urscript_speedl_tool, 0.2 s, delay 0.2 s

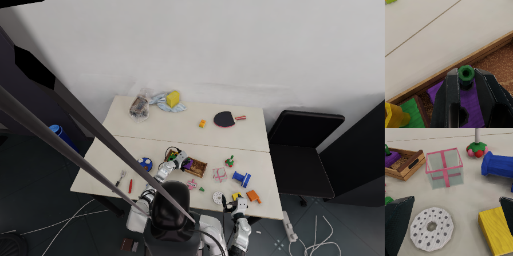R 230 926 283, -13 31 94, 98 17 8, 83. L 3 957 507, 67 50 55, 60 7 -79, 16. Camera 1012, 2 79 62, 100 -3 0

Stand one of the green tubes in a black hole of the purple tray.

speedl(in_tool([0.000, 0.000, 0.000, 0.00, 0.00, 0.00]), a=5) # right
rq_move(0) # right
speedl(in_tool([-0.016, -0.001, 0.010, 0.00, 0.00, 0.00]), a=5) # left
rq_move(226) # left
